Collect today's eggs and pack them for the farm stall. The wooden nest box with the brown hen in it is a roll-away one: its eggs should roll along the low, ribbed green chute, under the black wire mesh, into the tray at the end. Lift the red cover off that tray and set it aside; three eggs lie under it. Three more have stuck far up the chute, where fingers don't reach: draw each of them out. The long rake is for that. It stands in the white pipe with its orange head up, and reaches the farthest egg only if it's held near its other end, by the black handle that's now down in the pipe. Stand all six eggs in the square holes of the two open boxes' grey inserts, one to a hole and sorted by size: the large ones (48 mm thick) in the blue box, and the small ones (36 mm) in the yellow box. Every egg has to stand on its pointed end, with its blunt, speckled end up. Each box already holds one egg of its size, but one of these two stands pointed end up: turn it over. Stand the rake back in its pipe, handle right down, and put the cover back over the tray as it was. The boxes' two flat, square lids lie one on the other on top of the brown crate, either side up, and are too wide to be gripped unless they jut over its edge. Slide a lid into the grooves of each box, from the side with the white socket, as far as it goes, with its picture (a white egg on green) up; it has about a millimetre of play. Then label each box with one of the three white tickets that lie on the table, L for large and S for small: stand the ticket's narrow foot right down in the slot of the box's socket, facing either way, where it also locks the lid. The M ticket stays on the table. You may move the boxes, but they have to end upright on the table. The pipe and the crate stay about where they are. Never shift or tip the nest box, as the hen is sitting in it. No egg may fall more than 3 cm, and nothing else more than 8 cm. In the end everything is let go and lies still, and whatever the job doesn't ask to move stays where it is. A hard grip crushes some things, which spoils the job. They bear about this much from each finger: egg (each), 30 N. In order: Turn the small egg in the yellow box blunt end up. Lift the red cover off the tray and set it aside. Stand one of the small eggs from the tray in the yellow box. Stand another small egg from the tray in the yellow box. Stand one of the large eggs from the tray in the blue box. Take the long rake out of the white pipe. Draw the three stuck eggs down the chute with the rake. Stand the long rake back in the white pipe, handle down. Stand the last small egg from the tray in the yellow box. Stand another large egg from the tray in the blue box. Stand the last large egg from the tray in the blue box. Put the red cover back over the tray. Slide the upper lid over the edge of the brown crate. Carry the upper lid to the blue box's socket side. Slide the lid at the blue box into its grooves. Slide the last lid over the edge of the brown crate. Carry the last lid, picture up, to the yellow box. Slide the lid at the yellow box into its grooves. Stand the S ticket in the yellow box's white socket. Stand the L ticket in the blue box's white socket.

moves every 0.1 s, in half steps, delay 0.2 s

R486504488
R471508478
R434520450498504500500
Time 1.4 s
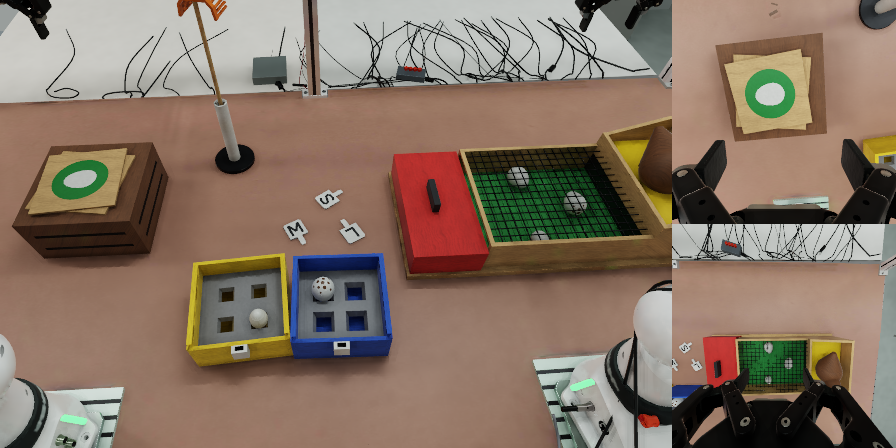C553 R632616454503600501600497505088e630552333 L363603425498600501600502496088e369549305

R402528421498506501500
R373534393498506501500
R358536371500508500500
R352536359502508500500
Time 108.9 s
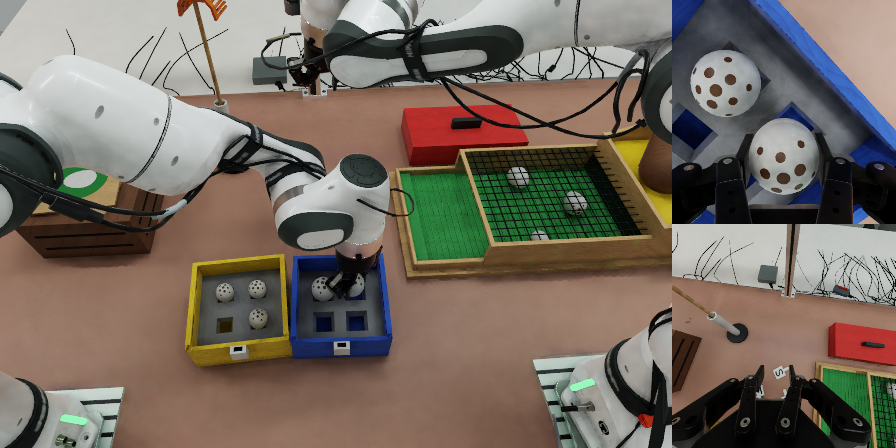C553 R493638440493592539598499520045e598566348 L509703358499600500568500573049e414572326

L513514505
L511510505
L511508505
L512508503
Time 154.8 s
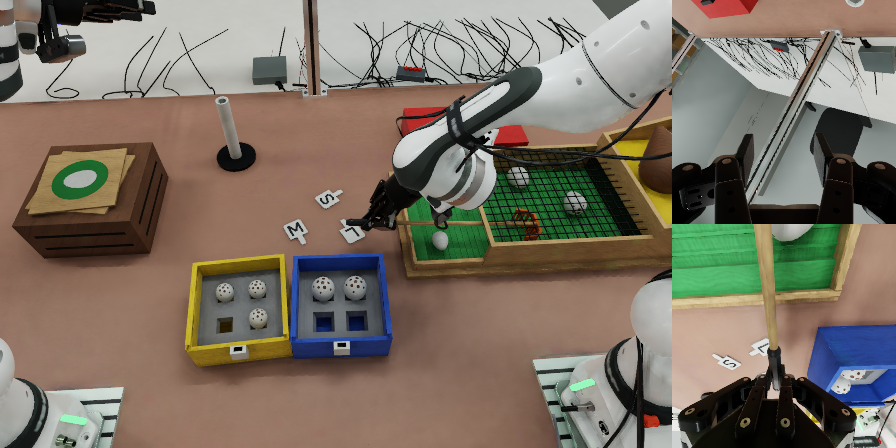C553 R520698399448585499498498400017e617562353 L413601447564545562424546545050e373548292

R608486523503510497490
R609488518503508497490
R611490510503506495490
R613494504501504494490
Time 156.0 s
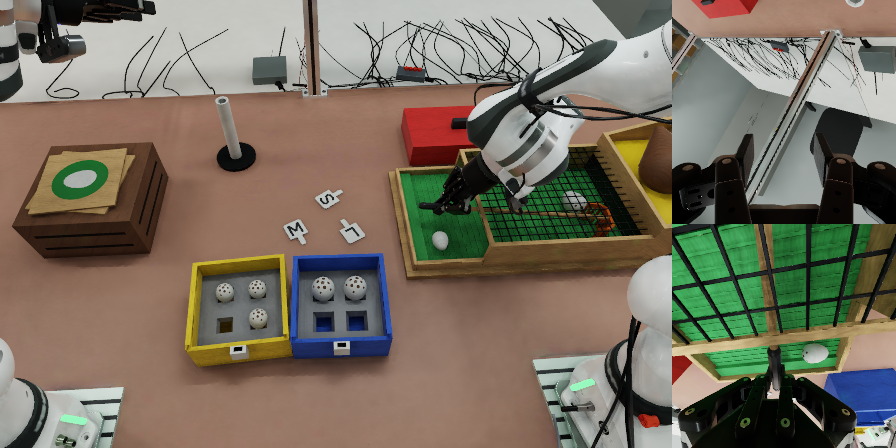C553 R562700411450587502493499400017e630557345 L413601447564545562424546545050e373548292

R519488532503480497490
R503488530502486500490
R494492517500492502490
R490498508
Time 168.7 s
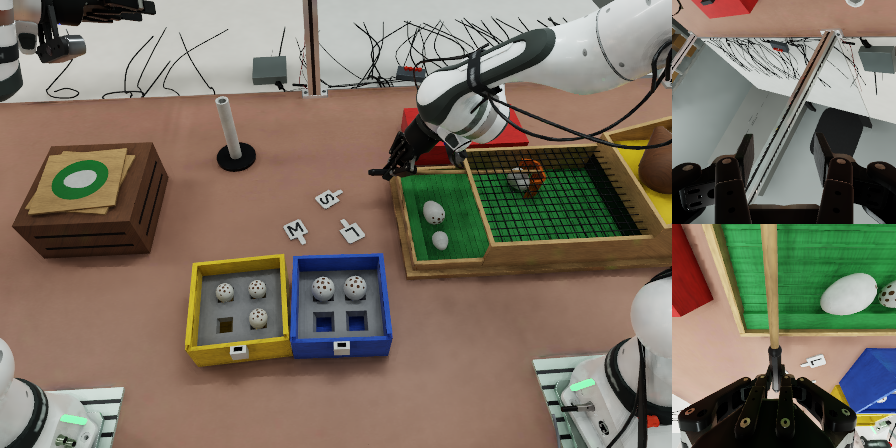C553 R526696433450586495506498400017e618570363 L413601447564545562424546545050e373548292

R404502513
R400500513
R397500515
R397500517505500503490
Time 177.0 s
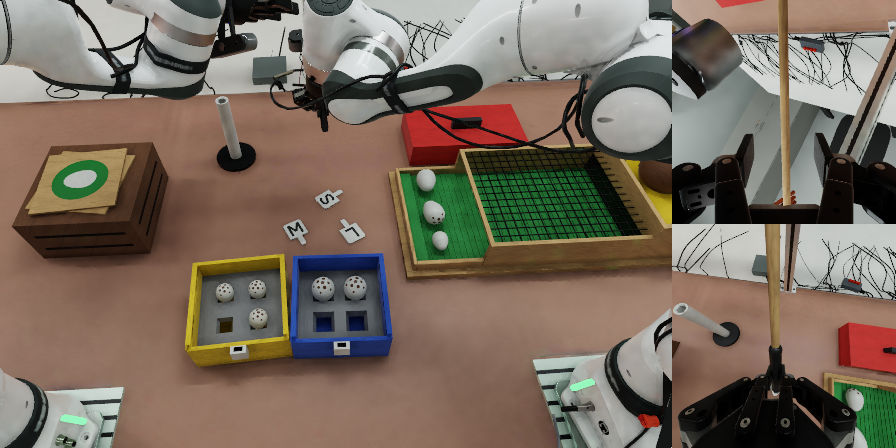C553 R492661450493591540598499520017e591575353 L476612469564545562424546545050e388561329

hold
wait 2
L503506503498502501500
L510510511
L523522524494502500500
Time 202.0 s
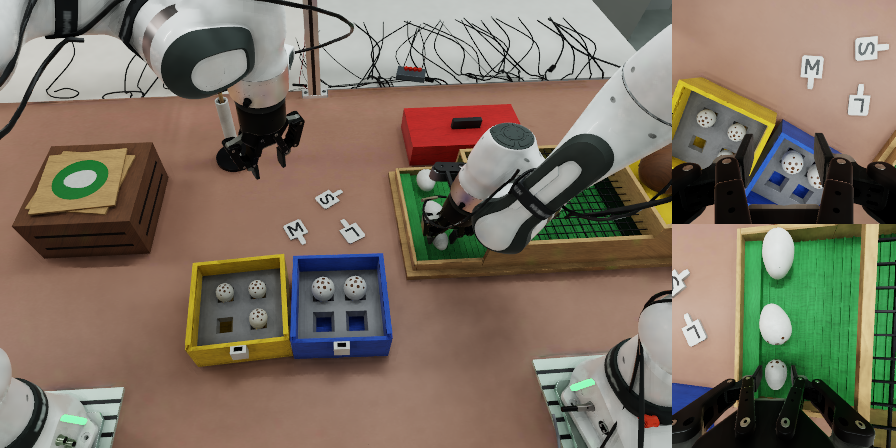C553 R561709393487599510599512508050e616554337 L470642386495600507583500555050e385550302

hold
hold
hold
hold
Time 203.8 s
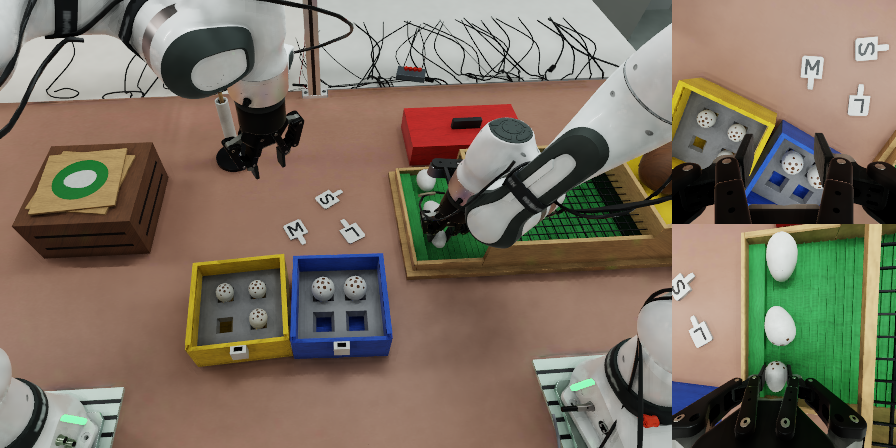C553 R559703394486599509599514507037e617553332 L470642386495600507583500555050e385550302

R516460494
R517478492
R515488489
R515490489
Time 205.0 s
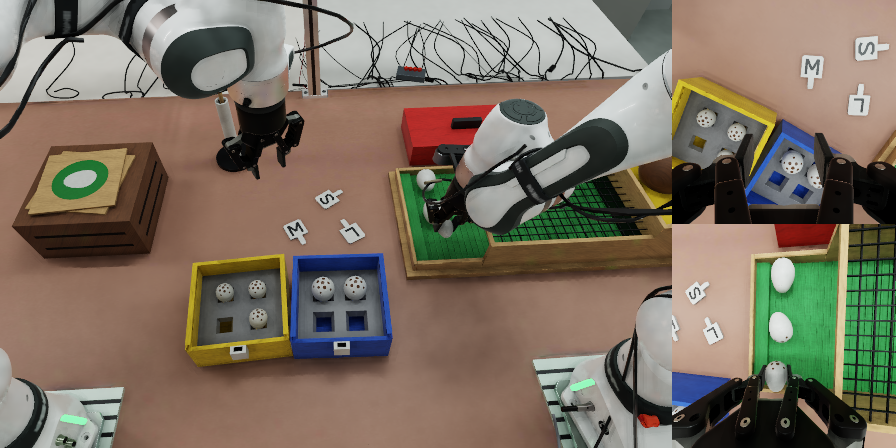C553 R561696393487599510599512508037e618550322 L470642386495600507583500555050e385550302

R496504501
R496504501
R496504501
R496504501
R496504501
R496504501
R496504501
R493500502498488500500
R491496502500478498500
R485484502501454496500
R478474505503434497500
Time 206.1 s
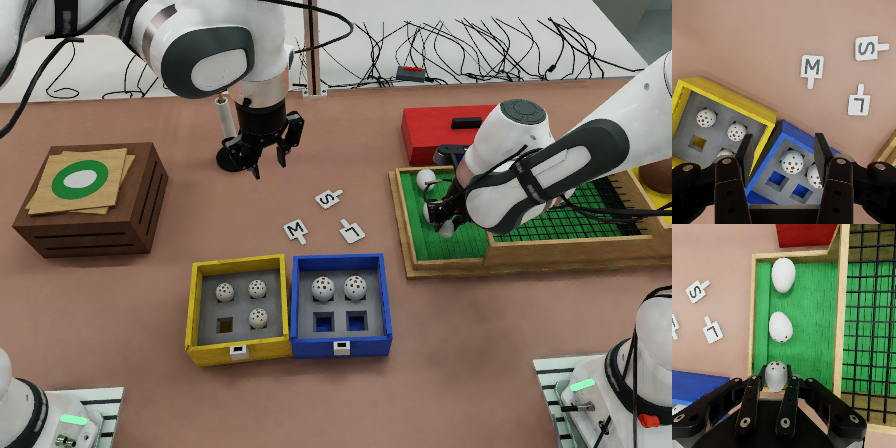C553 R561696393487599510599511513037e619550322 L470642386495600507583500555050e385550302

R471462507503412497500
R469454509505398495500
R469446507508392494500
R471444507508390494500
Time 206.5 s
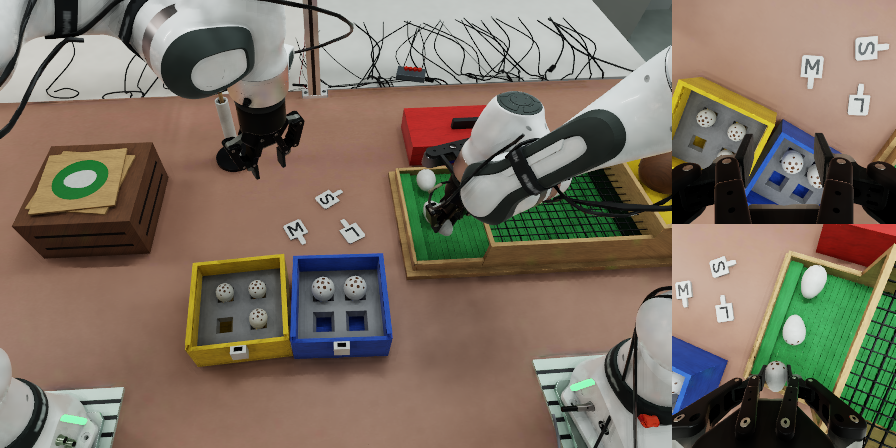C553 R558694393486599505585509552037e619550321 L470642386495600507583500555050e385550302

R474442506508388494500
R476440506508388494500
R476442506509390496500 L514504502501500494500
R475444508509392498500 L530510504504500491500
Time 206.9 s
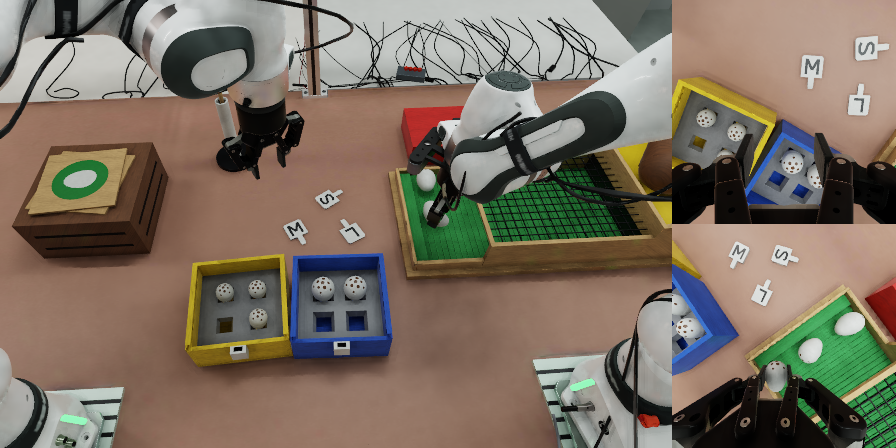C553 R554688394487599500541505591037e619550320 L470642386495600507583500555050e385550302

R465448508504404516500 L564522506508500484500
R457452507498416532500 L595534510510500476500
R446458509488436555500 L627546512512498468500
R458468510488458546500 L601542507506498475500
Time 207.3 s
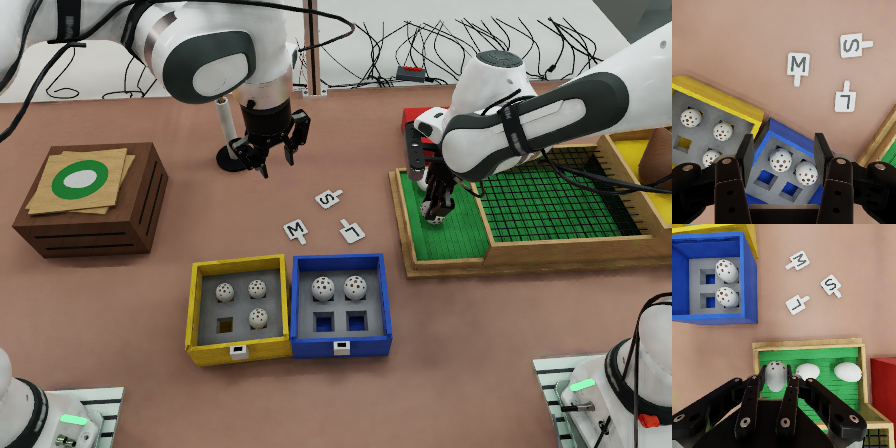C553 R548681394482598494488504599037e619550320 L477643387503599512584491554050e386551303

R449472514481466559500 L615552511507498473500
R431478513473468574500 L632554517512498470500
R414480515465466588500 L656560521515498465500
R417486526463468588500 L659564516513500464500
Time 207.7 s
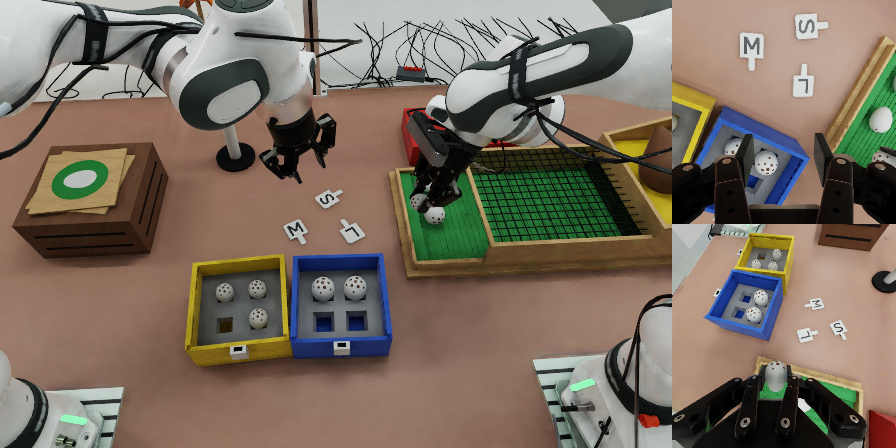C553 R540675392454586478465505593037e620551324 L493647389519596519581473552050e388552309

R425494536462472583500 L655568515511500464500
R439502536469478566500 L624558515507500473500
R451508531475484549500 L599546515503500480500
R469510523485490527500 L567530513501500490500
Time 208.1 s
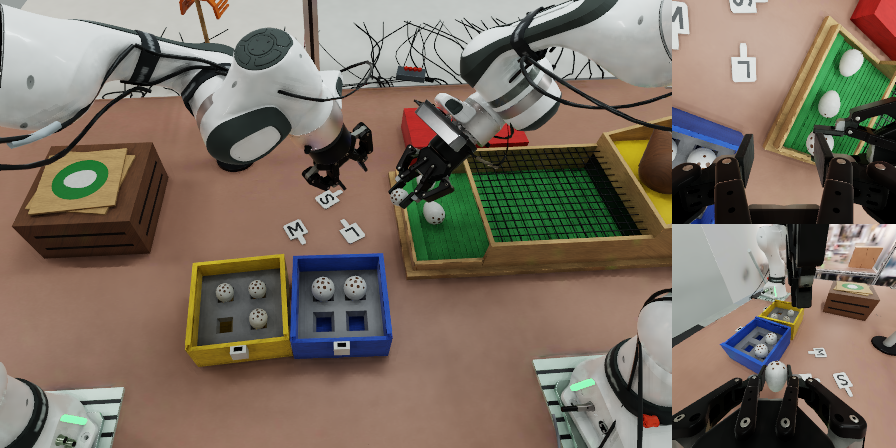C553 R529670393428553455448501586037e619556340 L513654391537589527574454548050e391557318

R482506514493494513500 L545518511
R492500508 L531512508
R497496503 L525510506
L522514504
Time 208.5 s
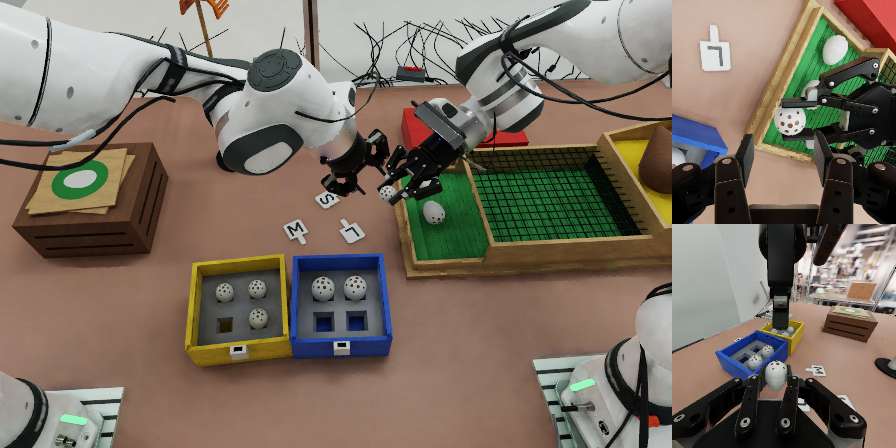C553 R525672396424541450444499583037e618562352 L518656392542587527573450547050e395560323

L520516501
L514516502
R502504499 L508512502
R502504499 L501504502
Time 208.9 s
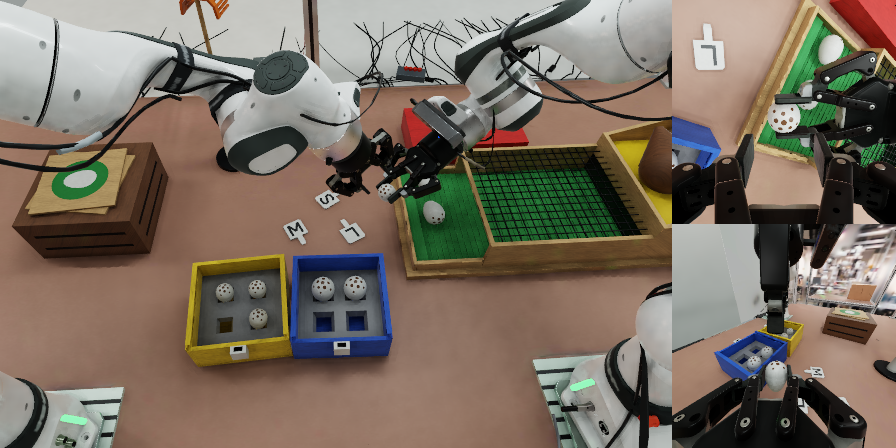C553 R525671396424541449444499583037e618562352 L521658392542587527572450548050e396561325

R502504499
R502504499 L496494501
R502504499 L494494499
R502504499 L495496497
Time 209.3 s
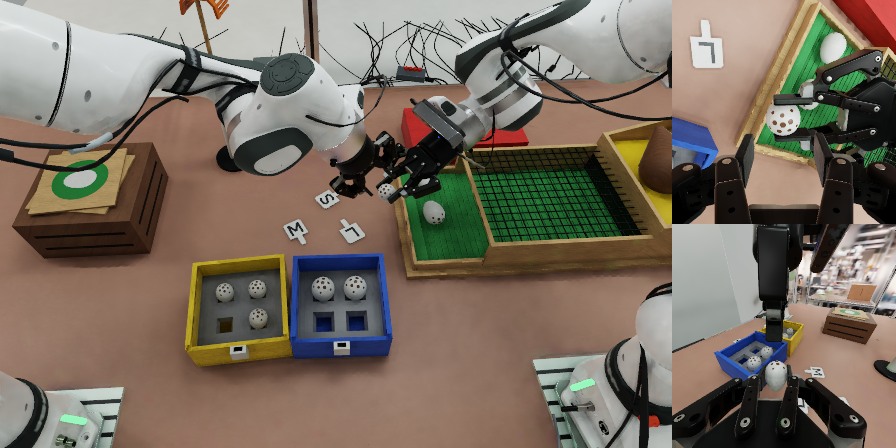C553 R525671396424541449444499583037e618562352 L522658393542587527572450548050e397562326

R502504499 L495498497
R502504499 L495498497
R502504499 L495498497
R502504500 L495498497
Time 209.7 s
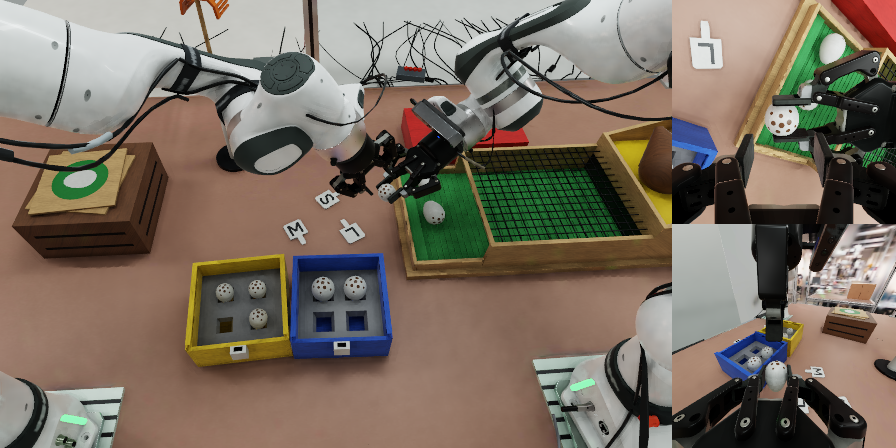C553 R525671396424541449445500583037e618562352 L522658393542587527572450548050e397562326

L495498497
L495498497
L495498497
L495498497
L495498497
L495500497
L499508498
L502514500500498498500
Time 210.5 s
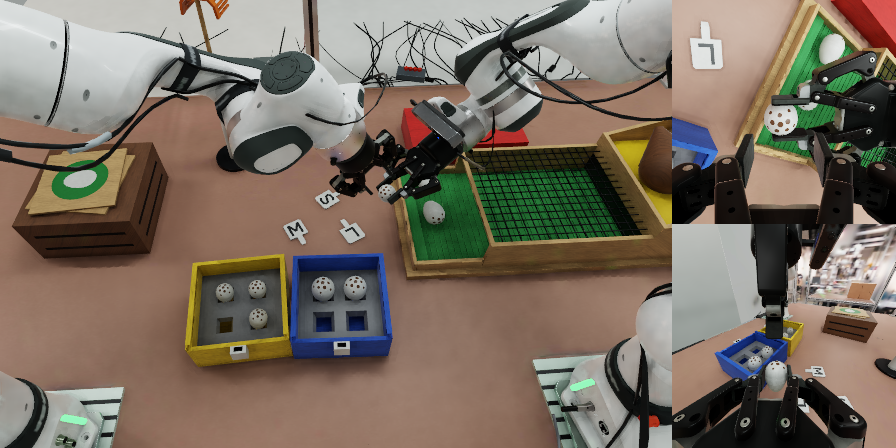C553 R525671396424541449445500583037e618562352 L522658393541587527572450548050e397562326

L511530507
L519542513501500496500
L530554518501500494500
L540564521500502494500
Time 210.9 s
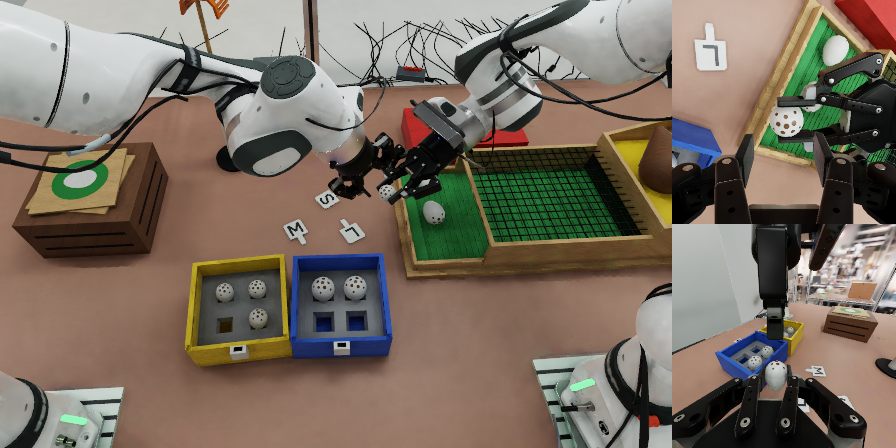C553 R525672396424541449444500583037e618562352 L521660393540587529573451548050e397562326

L544566522498502493500
L547562525498502493500
L547548526498502493500
L545538526498500493500
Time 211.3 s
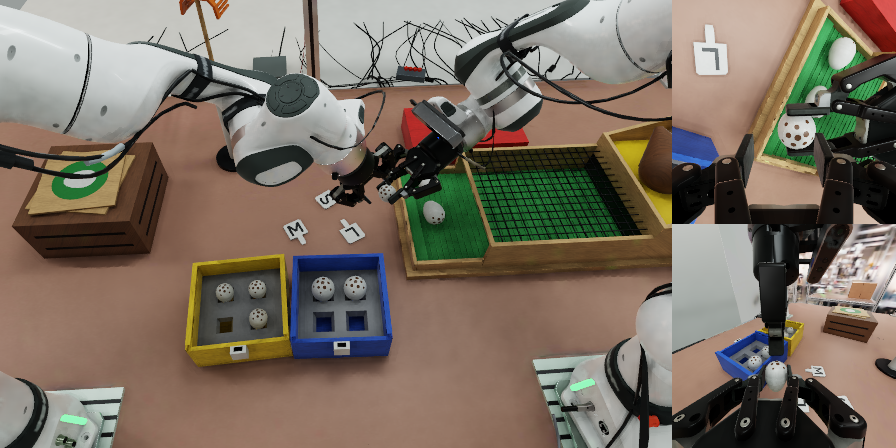C553 R525671396424541449444500583037e618562352 L522668394540587529573451548050e400565328

L540528523500500494500
L534524519500500494500
R496498499 L531522516
R498498500 L528522513
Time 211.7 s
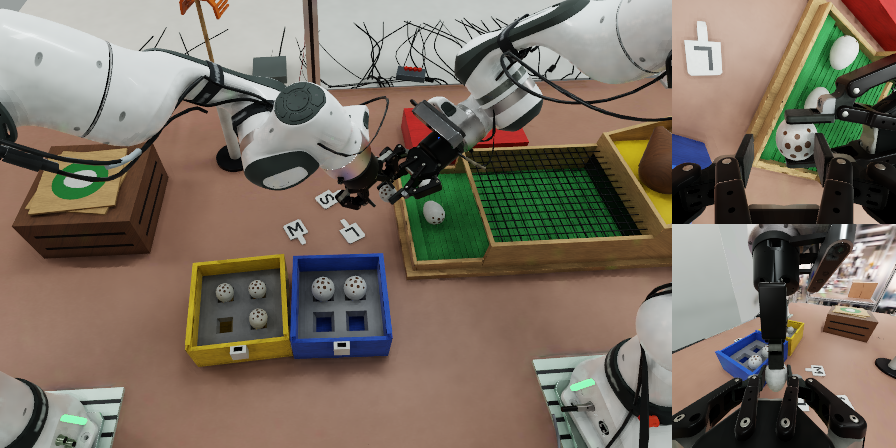C553 R525672396424541449444500583037e618562352 L524670395541587529572450548050e402567330

L528520513
L528520513
L528520513
L524520512
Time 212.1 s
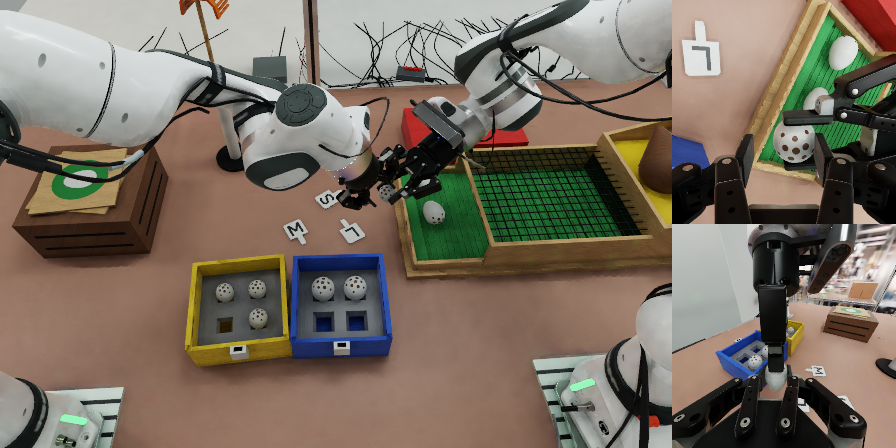C553 R525671396424541449444500583037e618562352 L525670395541586530572450548050e403568331

L518516509
L511508505
L503500503
L498494500
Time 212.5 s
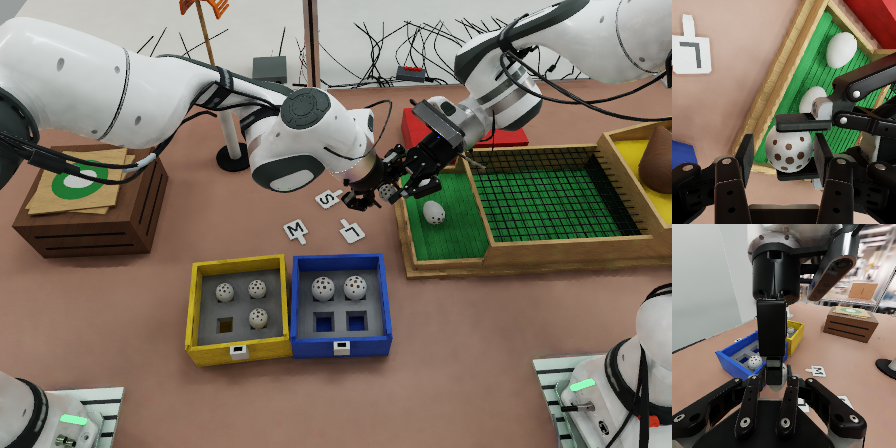C553 R525671396424541449444500583037e618562352 L528673397543586528571449548050e405570333

L496492499502502500486
L495492497501502502486
L493494496500502502486
L493494496
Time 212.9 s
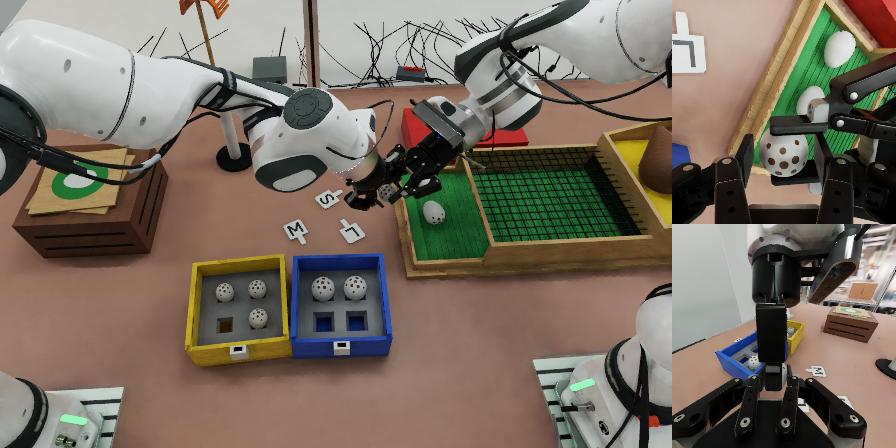C553 R525671396424541449444500583037e618562352 L529673397543586528571448548038e405571334

L493494496
L493494496
L493494496
L493494496
L493494496
L493496496
L495496497
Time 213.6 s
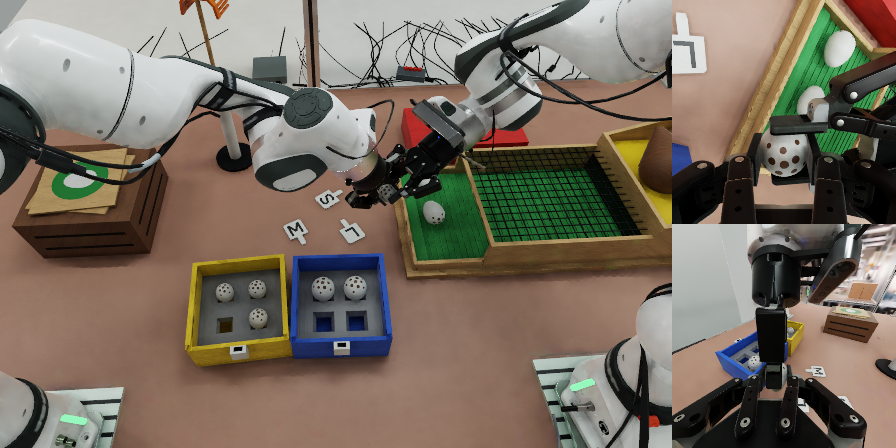C553 R525671396424541449444500583037e618562352 L528673397543586528572449547037e405571334

L495498497
L495498497
L497498497
R502502500
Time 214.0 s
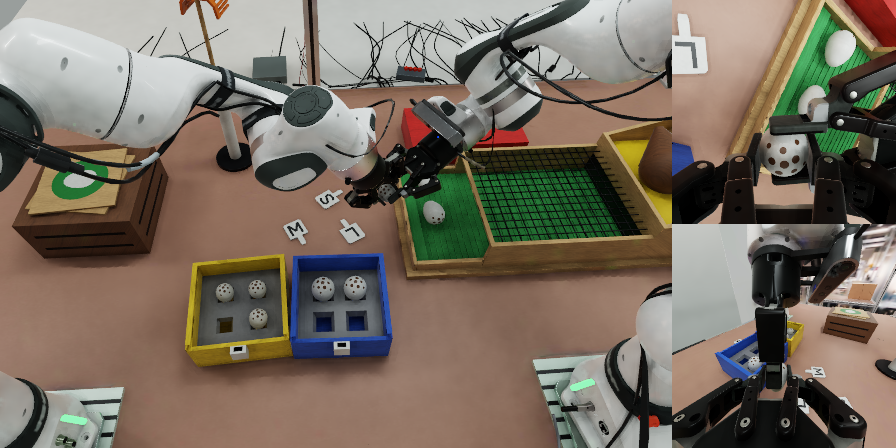C553 R525671396424540449444500583037e618562352 L528673397543586528572449547037e405571333

R503504503
R503504503
R505504503
R505504503
R505504503
R505504503
R505504503
R505504503
R505504503500502498515
R505504503500502498515
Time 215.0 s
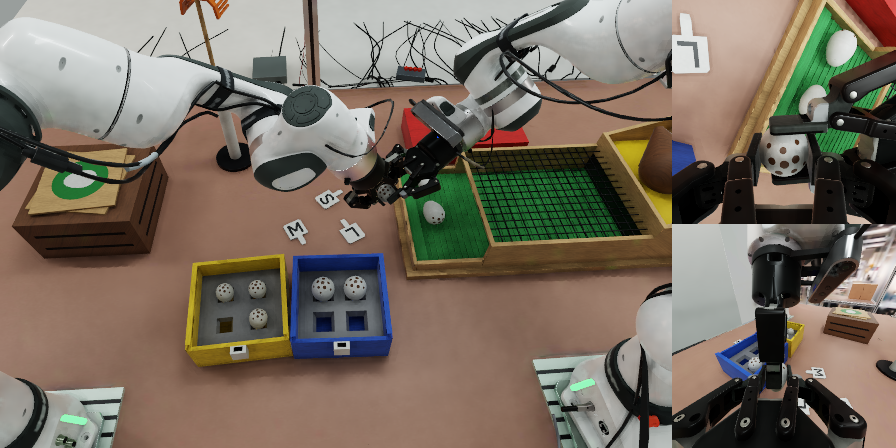C553 R524671395424540449444500583037e618562352 L528672397543586528572449548037e404570333

R505504503500502498514
R500496494 L500504500
R493494488 L500512500
R491492487 L502514500
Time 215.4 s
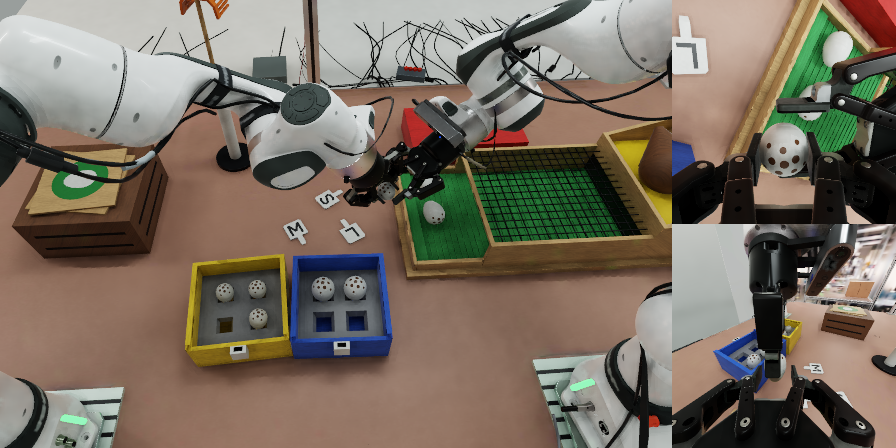C553 R526672397423542451446500584051e618562352 L528670397543586529572448547037e404570332

R491492487 L504512501
R492492490 L505510503
R496492493 L507508504
R499494498 L507506504
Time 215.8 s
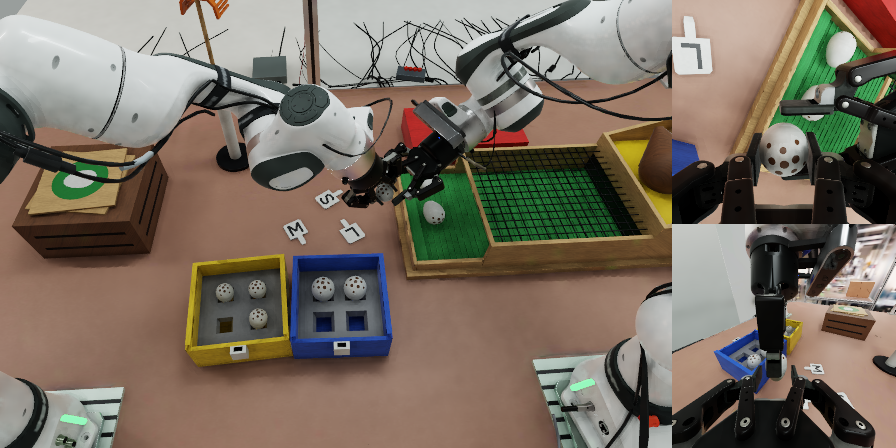C553 R525672396424541450445500584051e618562352 L527671396542586528572449547037e404570332

R500494500 L507506504
R501494502 L509504504
R501496502 L509502504
R501496502 L509500504
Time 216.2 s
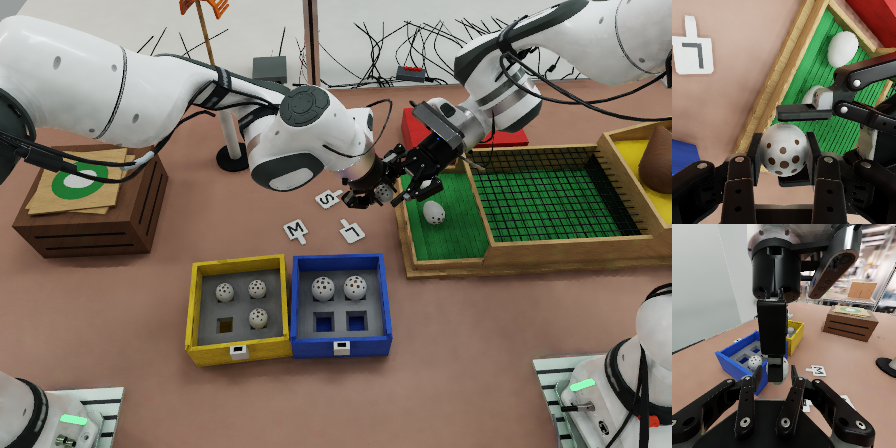C553 R525672396424541449445501583051e618562352 L527672396542586528572450548037e404570333

R501496502 L509498504
R510492509 L502488500
R519488513 L495478497
R539484524506492500500 L476462481500498502500
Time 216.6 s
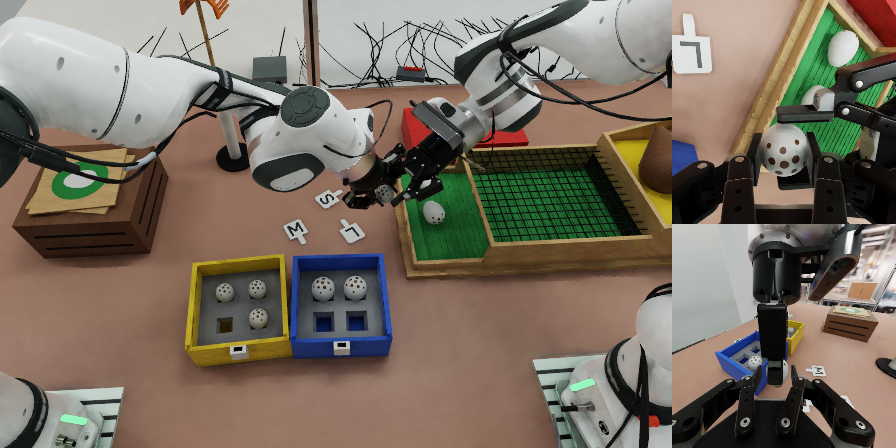C553 R525672396424541449445500583051e618562352 L527672397543586528572449548037e404570333

R558484533514484495500 L455450468
R571496539531464491511 L415450443498496510500
R574508540545450487511 L377460423494492517500
R569524536560432482510 L338484399490488524500
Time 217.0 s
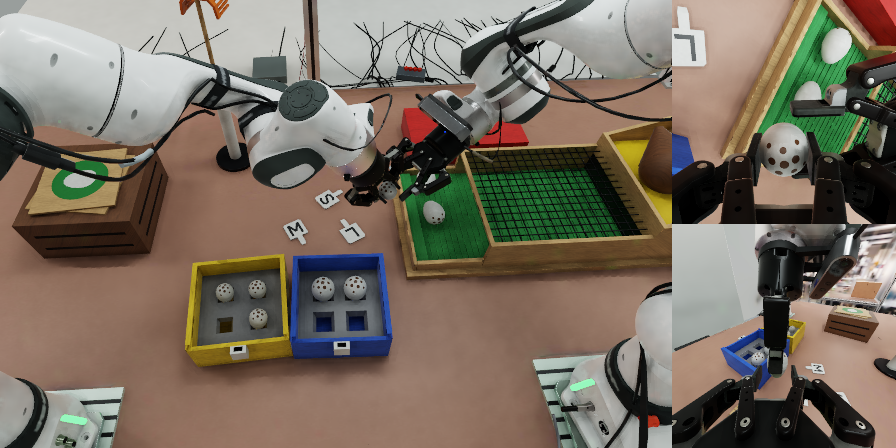C553 R532670399429546447439497579052e619561352 L528668395545585526569448550037e401567331

R564536533571418481500 L315504384488486530500
R559542529575410480500 L300518378488486532500
R554548530580408479500 L296524379488484532500
R552548530582408480500 L293526383490484532500
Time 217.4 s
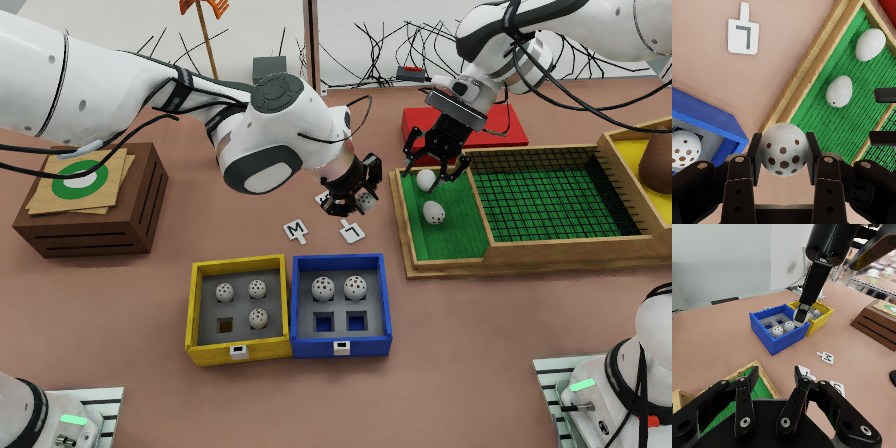C553 R545673404458571444413485547062e618561350 L511667381536591519570460559037e394558319

R555546528582406480500 L293526389492482533500
R556552523575412482500 L295524392492482533500
R556558516569418482500 L298520394492482533500
R547568510551436486500 L302516395492482531500
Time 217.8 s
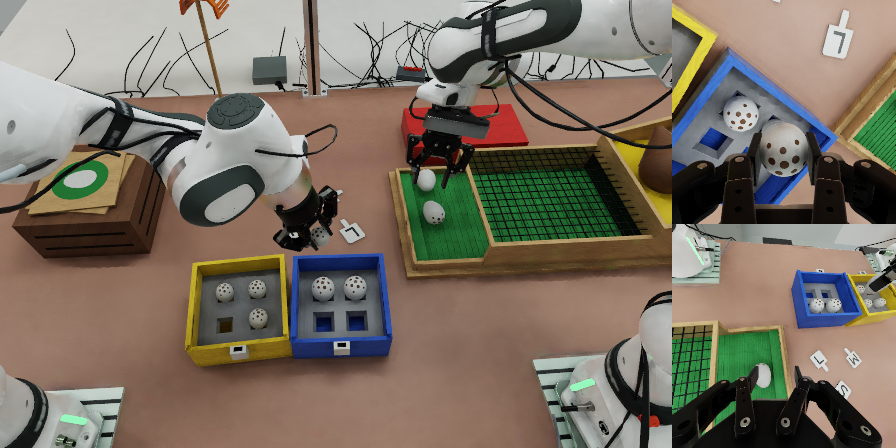C553 R553680410490594466401489497062e615558344 L487672363523597510569476568037e387551300

R536574505537450491500 L306514395493482529500
R520568501519466497500 L319510402494484525500
R510558502511478499500e506510526 L329508409494486523500
R501538504504486501500 L359504431497488518500
